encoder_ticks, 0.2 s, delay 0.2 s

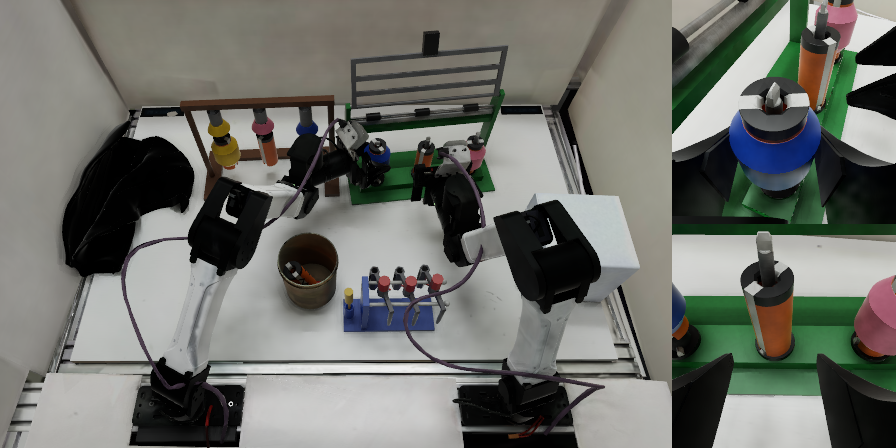R joints 17 110 43 58 10 2, 481 -185 94, 98 12 -16, 12 -99 -1, 68. L joints -27 140 90 50 37 1, 523 -69 104, 45 -89 -1, -89 -45 -2, 60. Camera -178 14 954, 52 1 -85, 0 -100 -2
2246,3305,2538,2707,2158,2072,68,1745,3644,3068,2616,2470,2062,60

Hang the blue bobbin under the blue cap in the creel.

2246,3305,2538,2707,2158,2072,68,1745,3644,3064,2624,2470,2059,56
